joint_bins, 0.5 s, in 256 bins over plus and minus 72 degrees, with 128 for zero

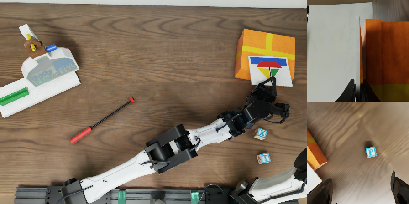R joints -42 104 101 -60 0 0, 329 -549 233, 33 -31 -89, -67 -74 1, 60. L joints -65 171 138 33 -28 90, 389 -390 90, 80 -60 -1, 0 2 -100, 8. Camera 27 30 892, 33 -1 -95, 1 -100 2

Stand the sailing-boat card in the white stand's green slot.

128 128 128 128 128 128 158 128 128 128 128 128 128 0
